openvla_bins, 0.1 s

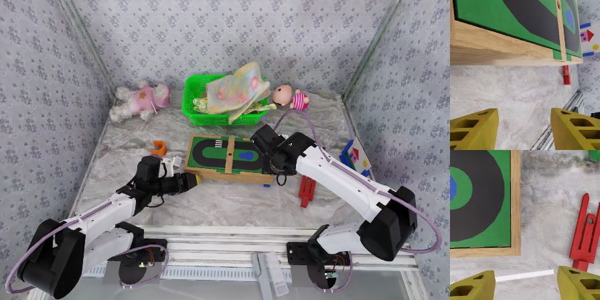R 175 58 812, 14 17 97, 99 0 -14, 44. L -104 116 861, 82 -2 58, 54 -33 -77, 40. Camera 869, -1 -56 -83

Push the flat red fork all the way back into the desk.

136 139 128 128 129 133 121 128 128 128 128 128 128 109
